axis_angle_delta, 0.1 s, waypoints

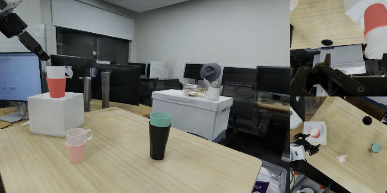R 428 69 323, 63 -20 -75, 30 95 0, 87. Camera 137 -593 336, 80 56 -21, 58 -81 5

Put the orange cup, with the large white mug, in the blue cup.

position: -0.9 4.0 -1.3; rotation: -0.26 -0.95 0.16 7.8; gripper: 8.8
